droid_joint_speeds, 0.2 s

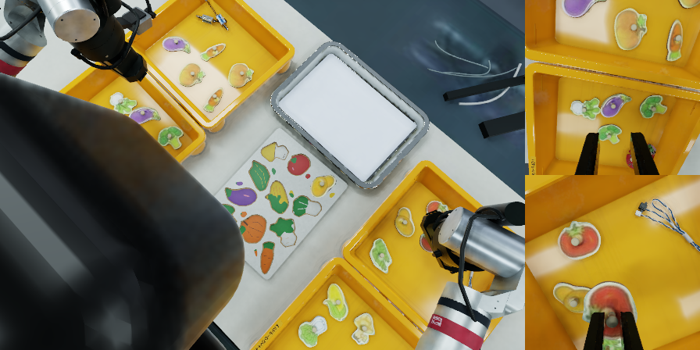R joints -53 -44 16 -68 -41 80 -51, 454 -341 80, 15 -6 -99, -43 -90 -1, 10. L joints -10 47 20 -123 50 107 65, 252 381 162, 7 -1 -100, 18 -98 2, 25. Camera 175 -91 855, 16 15 -98, 69 -72 0

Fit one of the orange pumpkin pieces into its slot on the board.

[0.07, 0.24, 0.19, -0.90, 0.28, 0.49, 0.76, 1.00, -0.66, 0.01, -0.35, 0.49, -0.21, 0.17, -1.09, 0.63]
